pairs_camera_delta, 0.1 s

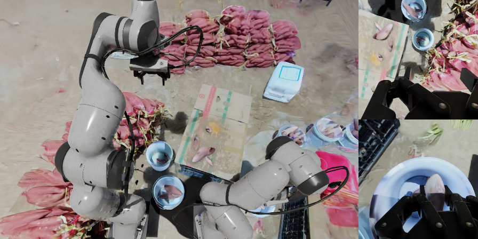R 521 544 1215, 4 83 56, -98 13 -13, 39. L -115 -157 842, -2 60 80, -100 -5 1, 89. Camera 1547, 2 -54 -84

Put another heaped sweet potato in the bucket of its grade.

R: position x=+3 y=+25 z=+39 rotation rx=-0.5 ry=+1.0 rz=-1.2 grip=-39 | L: position x=+0 y=+0 z=+0 rotation rx=+0.0 ry=-0.1 rz=-0.1
